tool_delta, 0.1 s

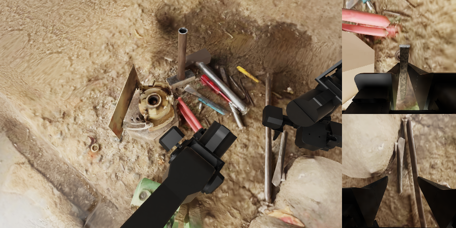R 322 526 153, -5 95 -30, -94 6 33, 65. L 48 569 121, 2 94 35, 68 24 -69, 13. Camera 592, -1 91 41, 100 1 0

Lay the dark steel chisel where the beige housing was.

R500500500500500500501 L500500500500500500487
